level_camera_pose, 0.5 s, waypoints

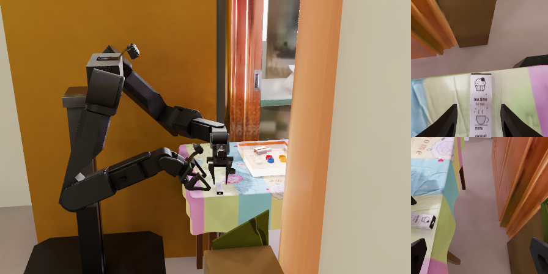R -1 689 1440, 82 56 12, 14 0 -99, 99. L 56 756 1577, 1 82 -58, -100 0 -2, 42. Camera 791, 0 34 94, 100 0 0
R500672610582556512514500401099 L514689644501582442400500498042

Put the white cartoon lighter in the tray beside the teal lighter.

L514693643501582442400500498043
